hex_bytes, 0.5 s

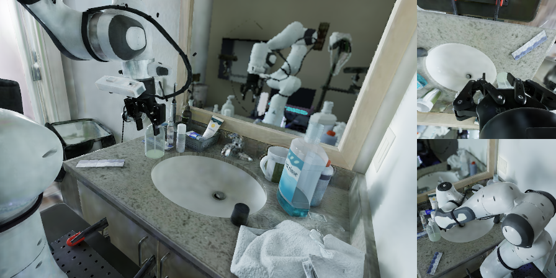R -166 246 605, 9 99 11, -89 3 46, 64. Camera 403, 4 39 92, 99 -11 0

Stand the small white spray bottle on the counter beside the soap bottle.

5C86957D87CC86D6CC43B
